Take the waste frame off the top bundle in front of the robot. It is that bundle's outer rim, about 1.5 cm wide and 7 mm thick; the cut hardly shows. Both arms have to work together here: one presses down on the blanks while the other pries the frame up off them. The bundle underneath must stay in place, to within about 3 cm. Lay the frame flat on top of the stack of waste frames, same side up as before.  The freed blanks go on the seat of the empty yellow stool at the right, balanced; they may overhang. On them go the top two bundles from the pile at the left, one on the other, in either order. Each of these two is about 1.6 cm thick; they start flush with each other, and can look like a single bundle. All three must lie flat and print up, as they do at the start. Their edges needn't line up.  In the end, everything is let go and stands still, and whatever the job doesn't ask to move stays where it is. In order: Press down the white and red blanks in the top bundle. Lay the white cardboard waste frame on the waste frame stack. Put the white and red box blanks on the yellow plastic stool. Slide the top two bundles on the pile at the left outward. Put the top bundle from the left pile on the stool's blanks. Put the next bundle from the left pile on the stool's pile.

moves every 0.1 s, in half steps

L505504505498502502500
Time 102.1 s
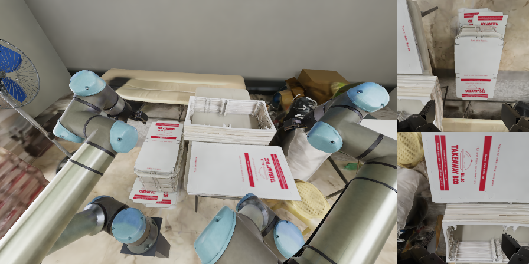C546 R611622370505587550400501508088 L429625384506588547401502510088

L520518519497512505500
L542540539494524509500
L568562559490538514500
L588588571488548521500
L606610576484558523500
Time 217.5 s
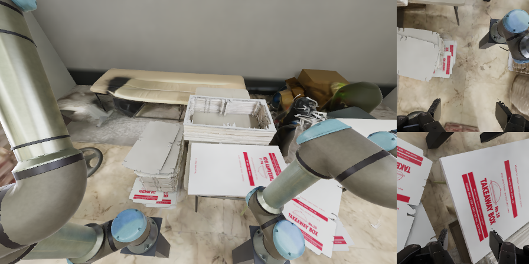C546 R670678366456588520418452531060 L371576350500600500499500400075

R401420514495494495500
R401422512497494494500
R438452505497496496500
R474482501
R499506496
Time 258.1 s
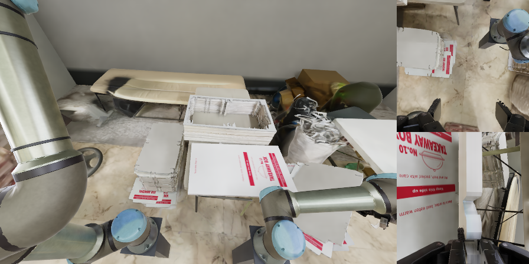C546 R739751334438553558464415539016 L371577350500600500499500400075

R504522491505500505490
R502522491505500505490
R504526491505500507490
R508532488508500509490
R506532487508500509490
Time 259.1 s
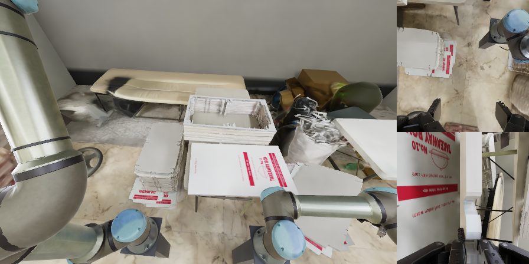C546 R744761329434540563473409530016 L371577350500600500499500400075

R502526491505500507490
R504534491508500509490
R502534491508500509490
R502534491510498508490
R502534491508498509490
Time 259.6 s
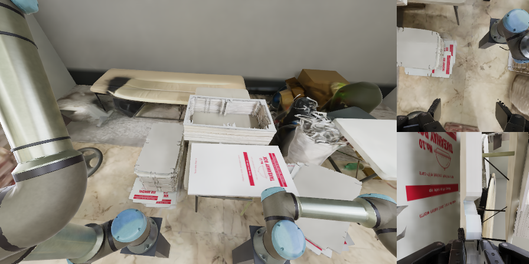C546 R745767328432533565477406524016 L371577350500600500499500400075

R502534491508500509490
R501524494505500507490
R501526494498500500525
R501528492493498495525
R502536489488500492525
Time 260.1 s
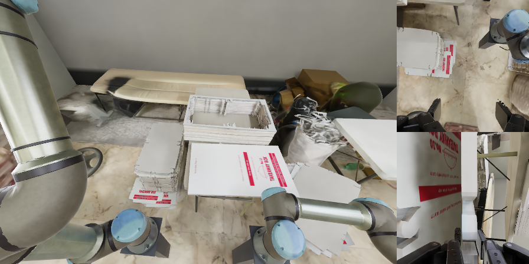C546 R747774326432533566478405524030 L371577350500600500499500400075

R504534491488500490516
R504534491488500490500
R506532489488498490500
R501522494493498495500
R499522496493500493506
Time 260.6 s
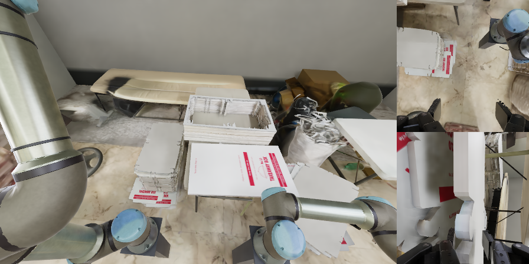C546 R748780324435542563471410531040 L371577350500600500499500400075

R498526498490502490506
R498536498487504486506
R500536498487504486500
R498532498488502490500
R504526491490502492500
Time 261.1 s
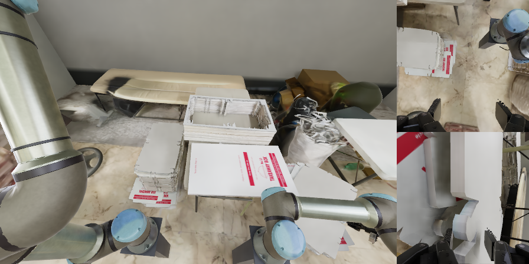C546 R749787324441554560464416540046 L371577350500600500499500400075

R509522484493502493500
R516522479495504493500
R516520477495504493500
R514520479495502493500
R530488462493500493500
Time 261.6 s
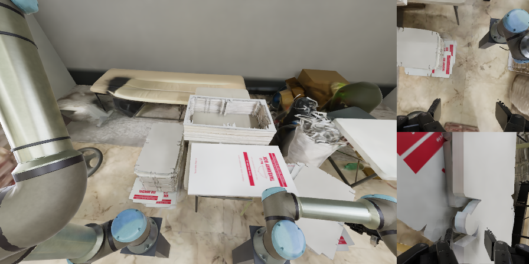C546 R753791320446560559459420544046 L371577350500600500499500400075

R546454443493500493500
R553414456488500492500
R544400484488500490500
R547394510484500489500
R555398512485500486500
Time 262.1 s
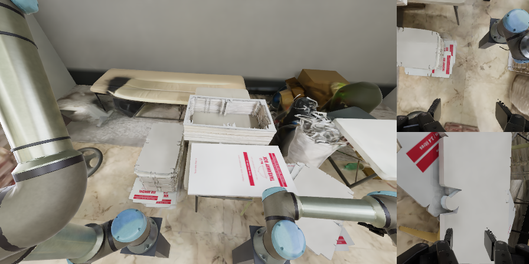C546 R765770314452569554453428551046 L371577350500600500499500400075

R549396509483498487500
R532390506483498487500
R493388497484500489514
R468390492486500490514
R436398485488500492514
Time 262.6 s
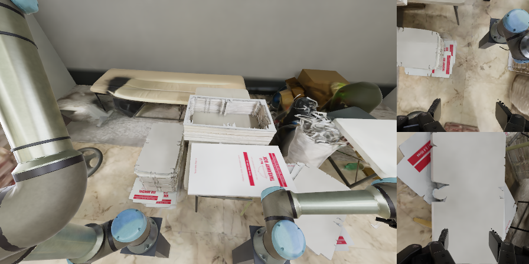C546 R767745314459579545447439559059 L371577350500600500499500400075

R426408483490498492500
R443448488493500495500
R476480492
R499506496
R498508498
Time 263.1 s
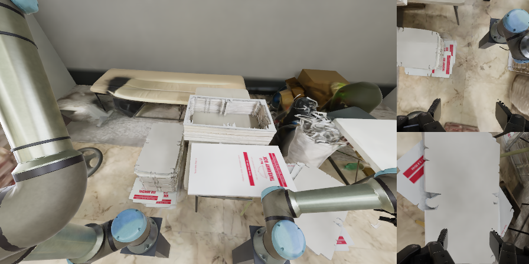C546 R759734313462582542445443561060 L371577350500600500499500400075

R498508498
R498508498
R498506498
R498504498
hold
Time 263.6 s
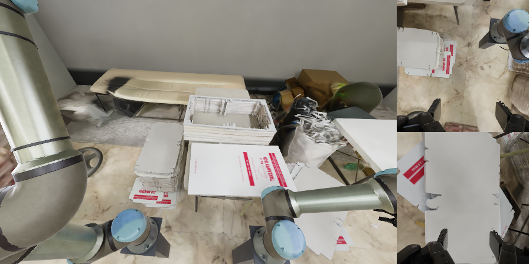C546 R759735313462582542445443561060 L371577350500600500499500400075

hold
hold
hold
hold
hold
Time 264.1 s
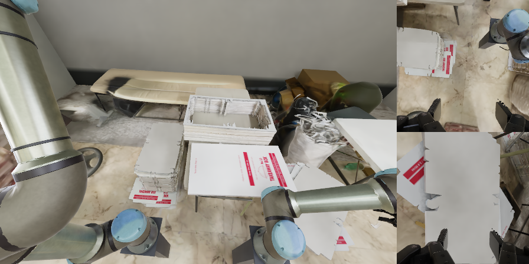C546 R759735313461582542445443561060 L371577350500600500499500400075

hold
hold
hold
hold
hold
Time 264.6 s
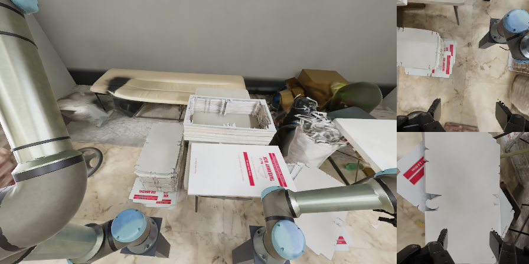C546 R759735313461582542445443561060 L371577350500600500499500400075

done
